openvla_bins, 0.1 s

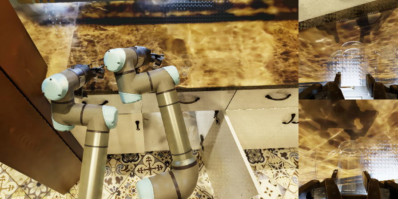R 34 -202 1027, 49 -24 84, -80 -50 32, 48. L -229 -139 990, 20 -34 92, -97 -21 14, 48. Camera 860, -1 -52 -85

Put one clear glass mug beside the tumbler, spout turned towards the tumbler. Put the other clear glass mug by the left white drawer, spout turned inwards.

131 125 129 128 125 123 24 128 128 128 128 128 128 24
